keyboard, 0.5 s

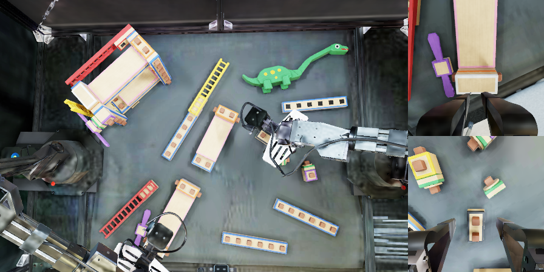R 169 797 63, 1 100 0, -56 0 -83, 56. L -186 759 -239, -1 100 2, 87 2 -50, 11. Camera 862, -6 99 10, 100 6 0

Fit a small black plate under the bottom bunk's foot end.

R> f1 l1 x1
